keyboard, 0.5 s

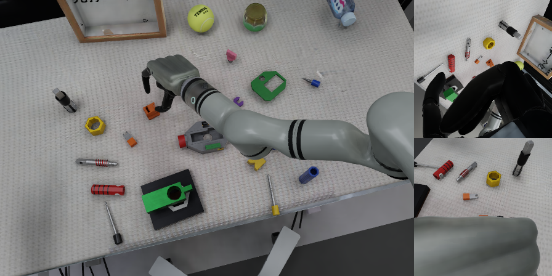R -116 703 331, -61 72 -34, -50 -1 87, 40, tips -18 93 115, -33 126 135, -29 87 77, -41 86 60, -60 81 54. L -382 567 107, 42 71 56, -15 -56 82, 102, tips 24 68 134, 41 158 139, 36 84 80, 49 85 63, 64 81 53. Camera 770, 0 95 32, 100 0 0

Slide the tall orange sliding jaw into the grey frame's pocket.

R> a5 f3 w1 k1 q1 x2
